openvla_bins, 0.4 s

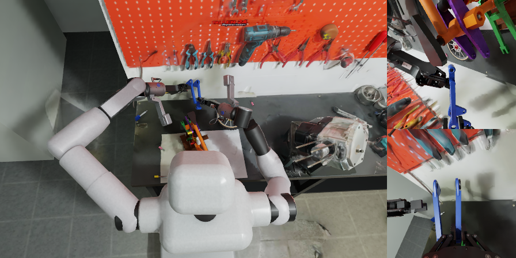R 34 -141 1121, -64 -34 69, 72 3 69, 9. L -31 -182 1080, 73 -13 68, -65 19 74, 19. Camera 1152, 1 -47 -88

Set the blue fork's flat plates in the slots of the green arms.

128 128 128 128 128 128 0 137 126 137 129 132 129 73
